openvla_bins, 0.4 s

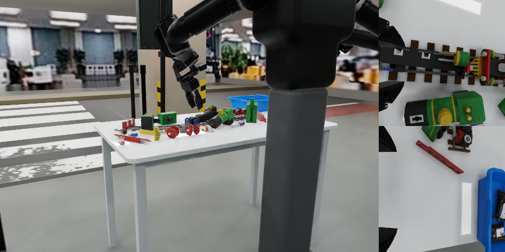R 604 -209 1531, -34 68 65, 85 -6 52, 99. L 42 -105 1469, 30 80 52, 62 25 -74, 49. Camera 344, 0 -97 -23

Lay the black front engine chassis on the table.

128 128 128 128 128 128 255 136 129 140 127 140 131 124
